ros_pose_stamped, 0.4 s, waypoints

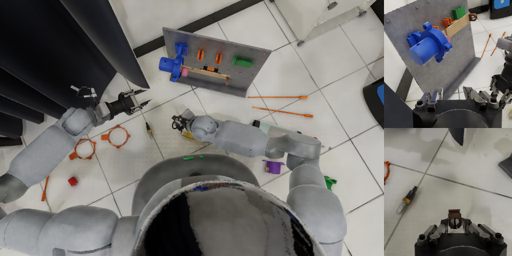R 393 80 74, 34 40 -85, 71 -71 -5, 25. L 449 182 293, 45 -72 -52, -89 -39 -23, 40. Camera 123 19 1268, 18 -1 -98, -6 -100 0
right_pose: {position: {x: 0.3934, y: 0.0799, z: 0.0737}, orientation: {x: -0.892, y: -0.362, z: -0.240, w: 0.127}}
right_gripper: {position: 0.0255}
left_pose: {position: {x: 0.4488, y: 0.1817, z: 0.2930}, orientation: {x: 0.700, y: -0.522, z: 0.455, w: 0.176}}
left_gripper: {position: 0.0396}

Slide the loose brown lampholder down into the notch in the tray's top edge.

right_pose: {position: {x: 0.3937, y: 0.0523, z: 0.1860}, orientation: {x: -0.905, y: -0.185, z: -0.266, w: 0.274}}
right_gripper: {position: 0.0000}
left_pose: {position: {x: 0.4487, y: 0.1817, z: 0.2929}, orientation: {x: 0.700, y: -0.522, z: 0.455, w: 0.176}}
left_gripper: {position: 0.0406}
